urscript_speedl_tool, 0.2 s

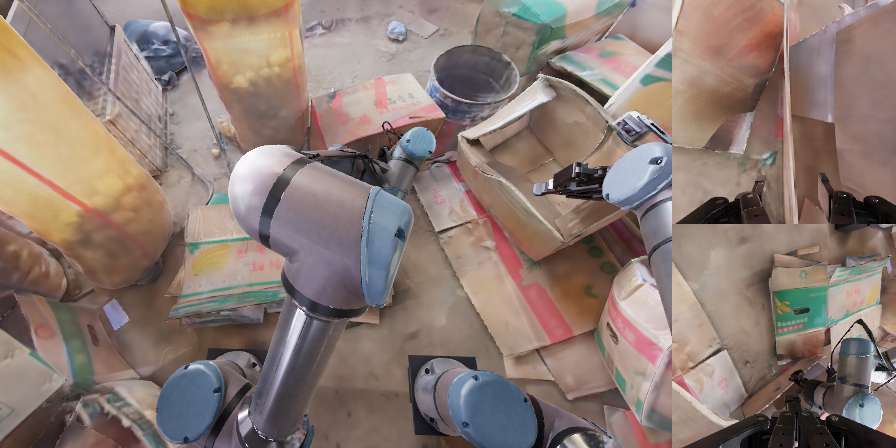R 393 460 287, -51 79 34, -83 -56 5, 0. L 151 780 551, -11 92 37, -27 -39 88, 50. Camera 945, -1 91 42, 100 1 0

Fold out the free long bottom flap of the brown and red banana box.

speedl(in_tool([-0.001, 0.002, -0.003, 0.00, 0.00, 0.00]), a=5) # right
rq_move(255) # right
speedl(in_tool([-0.013, -0.002, 0.025, 0.00, 0.02, -0.04]), a=5) # left
rq_move(125) # left
